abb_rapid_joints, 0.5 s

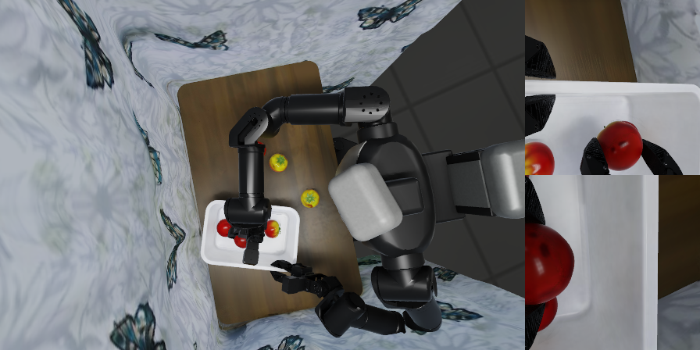R joints -75 -13 89 -93 -84 63 -27, 429 97 119, 32 29 -90, 91 -36 20, 72. L joints 28 41 13 -150 73 65 37, 334 216 168, 64 -19 -74, -29 -96 0, 15. Camera 321 -65 1444, -1 -5 -100, -98 18 0
T_ROB_R: MoveAbsJ [-74.9,-13.4,89.1,-93.2,-84.4,63.0,-27.3], vmax, fine, tool0;
T_ROB_R: g_MoveTo 71.7;
T_ROB_L: MoveAbsJ [28.3,41.0,13.0,-149.8,73.1,64.8,36.5], vmax, fine, tool0;
T_ROB_L: g_MoveTo 15.2;

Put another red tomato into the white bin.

T_ROB_R: MoveAbsJ [-69.8,-5.1,96.6,-76.5,-68.4,53.6,-14.4], vmax, fine, tool0;
T_ROB_R: g_MoveTo 65.1;
T_ROB_L: g_MoveTo 8.8;
